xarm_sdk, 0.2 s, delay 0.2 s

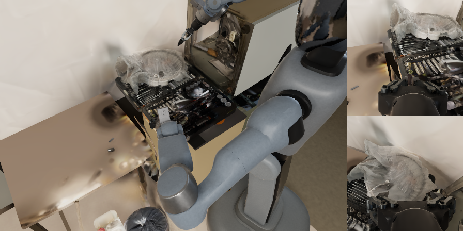R 656 -213 224, 54 9 -84, 14 -99 -1, 103. L 516 187 48, 68 -43 -59, -55 -83 -2, 12. Camera -38 734 941, 42 -52 -75, -78 -62 -1
right.set_servo_cartesian([656.4, -213.1, 224.0, -179.0, -33.2, 7.7])
right.set_gripper_position(850)
left.set_servo_cartesian([515.7, 186.7, 48.2, -177.9, -53.8, -35.1])
left.set_gripper_position(99)

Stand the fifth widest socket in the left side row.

left.set_servo_cartesian([500.6, 178.7, 38.1, -178.8, -56.9, -31.5])
left.set_gripper_position(0)
